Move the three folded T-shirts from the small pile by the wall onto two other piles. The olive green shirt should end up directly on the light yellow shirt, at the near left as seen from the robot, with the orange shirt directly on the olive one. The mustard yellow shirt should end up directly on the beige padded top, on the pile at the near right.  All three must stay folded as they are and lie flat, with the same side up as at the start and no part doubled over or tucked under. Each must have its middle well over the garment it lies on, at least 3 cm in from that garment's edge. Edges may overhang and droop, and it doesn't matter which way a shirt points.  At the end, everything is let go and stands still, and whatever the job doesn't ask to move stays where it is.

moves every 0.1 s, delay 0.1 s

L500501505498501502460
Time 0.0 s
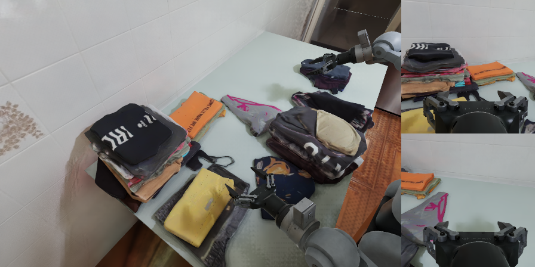C548 R623643476425556535542500591103e730609376 L524647335447527580583498555102e611620198

L500503511496502505460
L499506525492503510465
L499511536489505514485
L500512546486507517495e454525526
L499515548484507519500e451525532
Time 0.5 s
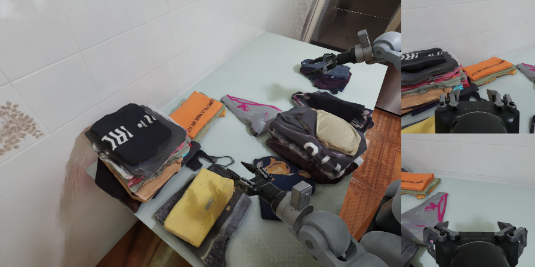C548 R623643476425556535542500591103e730609376 L523650349447530579584525548059e600627206

L500514551484507520500
L500516551484507520500
L499515551484507520500
L498516551483507520500
L499517551483508520500
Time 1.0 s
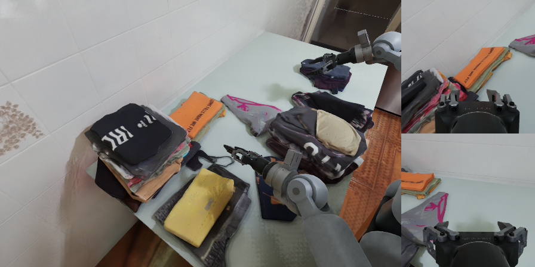C548 R623643476425556535542500591103e730609376 L523656374444532577572565525058e580637226

L499517550483507520500e476509551
L497520549484506518500e495511553
L498522549486506516500
L493525546487505515500
L492526544487505514500e495500549
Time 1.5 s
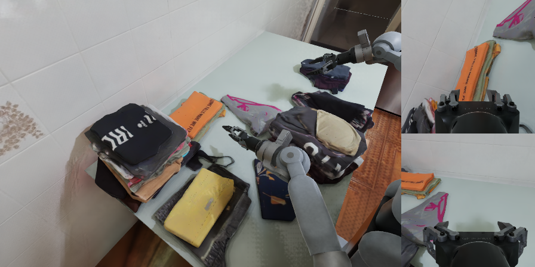C548 R623643476425556535542500591103e730609376 L521664399442533575547588498058e571640251

L493526540489504511500e501500544
L492526536491503509500
L493522528493502507500
L494517522494502506500
L496512514496501504500
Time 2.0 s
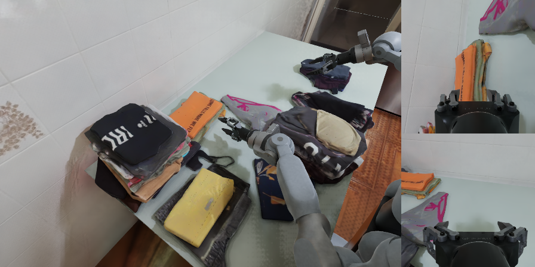C548 R623643476425556535542500591103e730609376 L518673416441534573532593483058e569639269

L497508510498501503500e508500512
L499504505e509502506
L500504500
L500504498
L501502499
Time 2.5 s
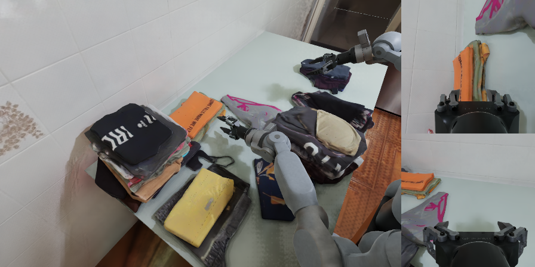C548 R623643476425556535542500591103e730609376 L517674418441533573529594481058e570638274

L500502499
L500502499
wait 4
L491501506
L482502512499499499500
L477500515
L480499515
L484501510
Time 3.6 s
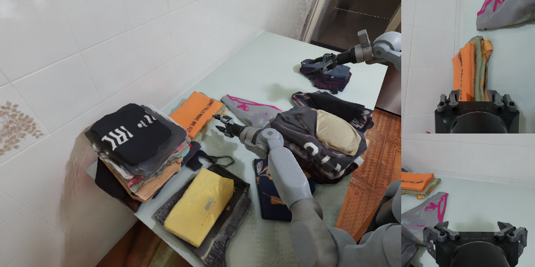C548 R623643476425556535542500591103e730609376 L511676423441535573530593480058e569637278

L486500508
L492498506501500500460
L497497503501500500460
L499497501500500501460
L499496502500500501471
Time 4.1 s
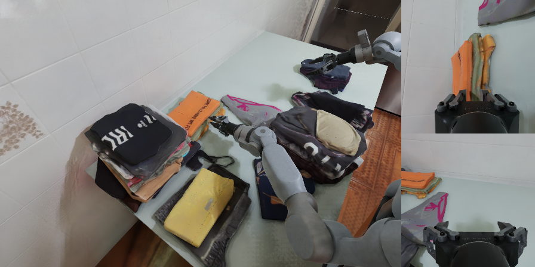C548 R623643476425556535542500591103e730609376 L507677425441535573530593480017e567636281

L499497502501500500483
L499497501501500500495
L500499501
hold
hold
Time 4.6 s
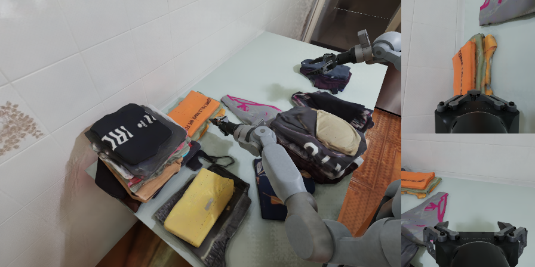C548 R623643476425556535542500591103e730609376 L507676425441534573530593480000e567636281

hold
hold
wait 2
L506499496
L511499493
L512500492
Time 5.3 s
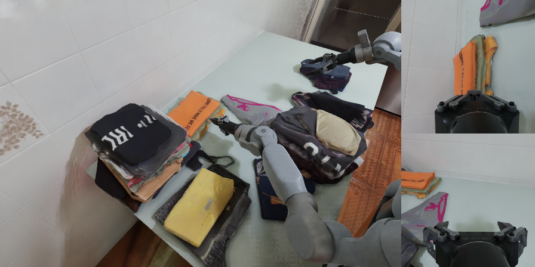C548 R623643476425556535542500591103e730609376 L509675424441534573530593481000e568636281

L506501494
L504500495
L504501494
L506501494
L506501494
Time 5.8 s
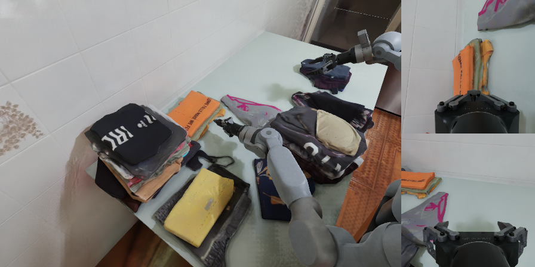C548 R623643476425556535542500591103e730609376 L512675422441534573530593481000e569637278

L506500494
L505501494
L502501496
L500501497
L499501497
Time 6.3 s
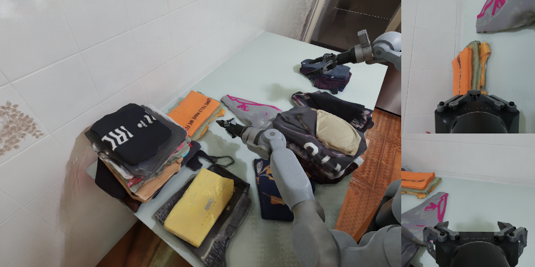C548 R623643476425556535542500591103e730609376 L515675421441534573530593481000e570638276

L499502497
L499502497
L499502498
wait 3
L496501502500500500540
L492501504500500500540
L490500506500500500540
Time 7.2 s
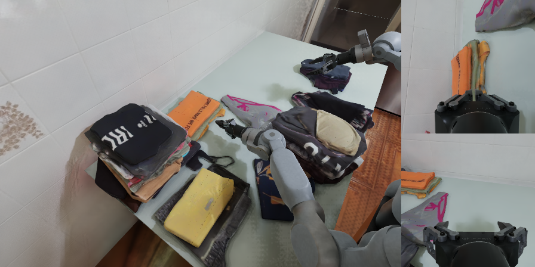C548 R623643476425556535542500591103e730609376 L513676421441535573530593480026e569638277

L490499508500500500531
L491500509500500500519
L490500508500500501510
L490500508
L491500507
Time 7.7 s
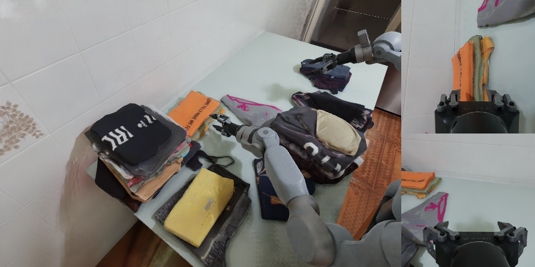C548 R623643476425556535542500591103e730609376 L508676424440534573529593480057e568636280

L494499506
L494499505
L494500505
L494501505
L494501505
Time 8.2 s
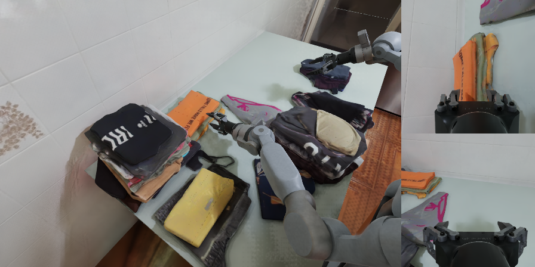C548 R623643476425556535542500591103e730609376 L505676426440534573529594480057e567635283

L496500503
L498499502
L500498502
L500498502
L500498502
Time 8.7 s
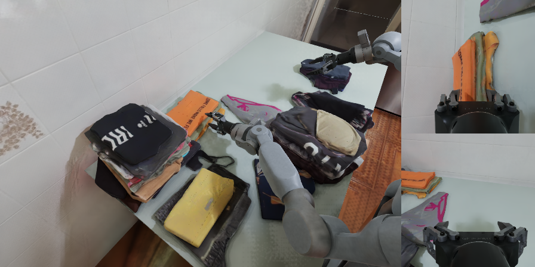C548 R623643476425556535542500591103e730609376 L504677427440534572529593480057e566634284

L500498502
L500499502
hold
hold
hold
hold
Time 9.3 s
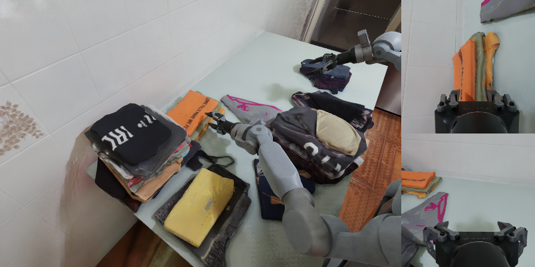C548 R623643476425556535542500591103e730609376 L504676427440534573529594480057e566634284

hold
hold
hold
hold
L500500500501500500460
L500500500501500500460
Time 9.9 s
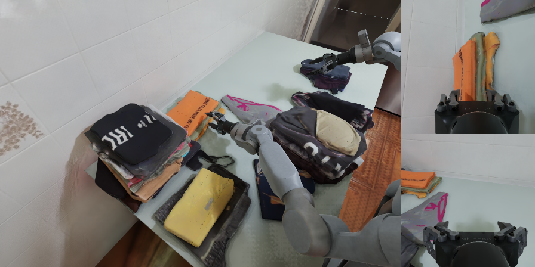C548 R623643476425556535542500591103e730609376 L504676427440534573529594481048e566634284

L500501499500500500460
L500501499499500499471
L500501499500500500483
hold
hold
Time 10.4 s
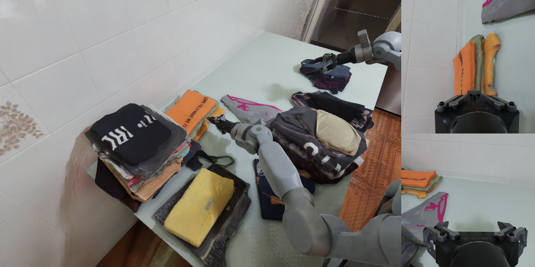C548 R623643476425556535542500591103e730609376 L504675428440533573529594481000e566634284

L500502499
hold
hold
hold
hold
